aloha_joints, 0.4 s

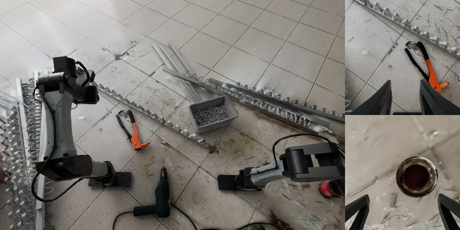R joints -95 99 76 -52 -9 -27, -9 -687 110, 13 -28 -95, -92 -40 -1, 97. L joints 12 78 97 -84 5 10, 276 354 295, 43 1 -90, 2 -100 0, 38. Camera -154 0 911, 50 2 -87, 3 -100 0
[0.210, 1.360, 1.699, -1.473, 0.088, 0.178, 0.38, -1.667, 1.726, 1.335, -0.902, -0.154, -0.477, 0.98]

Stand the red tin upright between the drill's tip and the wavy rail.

[0.210, 1.360, 1.699, -1.473, 0.088, 0.178, 0.38, -1.699, 1.751, 1.365, -0.876, -0.160, -0.450, 1.00]
